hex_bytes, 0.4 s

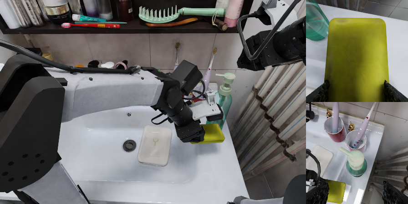R 228 231 358, -18 77 61, 96 1 27, 60. L 122 447 307, 54 84 3, 10 -4 -99, 54. Camera 568, -2 71 70, 100 3 0

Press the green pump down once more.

8097FF7FD8098117FA5C67D8904A0C7DD7E982F7CE
